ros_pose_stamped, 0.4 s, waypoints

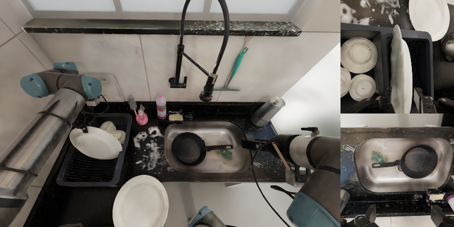R 373 -361 415, 47 2 -88, 1 100 3, 88. L 500 379 275, -43 2 -90, -90 4 43, 40. Camera 190 -42 866, 57 -1 -82, 0 -100 1
right_pose: {position: {x: 0.3727, y: -0.3612, z: 0.4145}, orientation: {x: 0.009, y: 0.970, z: 0.012, w: 0.244}}
right_gripper: {position: 0.0876}
left_pose: {position: {x: 0.5000, y: 0.3787, z: 0.2753}, orientation: {x: 0.674, y: -0.705, z: -0.161, w: 0.152}}
left_gripper: {position: 0.0397}

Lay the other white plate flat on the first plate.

left_pose: {position: {x: 0.5001, y: 0.3786, z: 0.2755}, orientation: {x: 0.674, y: -0.705, z: -0.160, w: 0.151}}
left_gripper: {position: 0.0001}
